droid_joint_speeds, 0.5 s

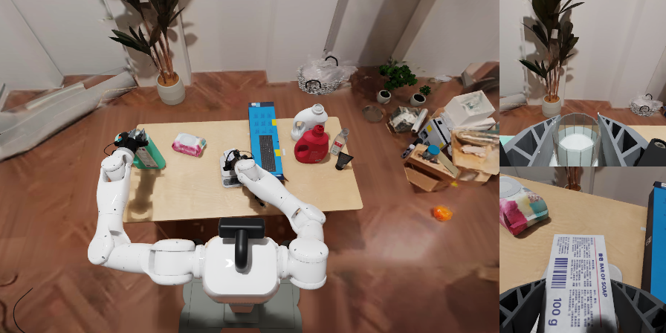R joints -47 -75 31 -81 67 42 -37, 567 51 100, 67 30 -68, 41 -91 0, 58. L joints 72 -29 -80 -77 -67 18 -9, 611 477 281, 96 -8 -25, -5 -99 13, 35. Camera -179 -6 1351, 50 -2 -87, 0 -100 2

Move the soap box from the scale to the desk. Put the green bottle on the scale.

[0.05, 0.03, -0.07, 0.00, 0.08, -0.05, -0.03, 0.79, -0.12, 0.02, -0.03, 0.16, -0.08, 0.11, -0.15, 1.00]
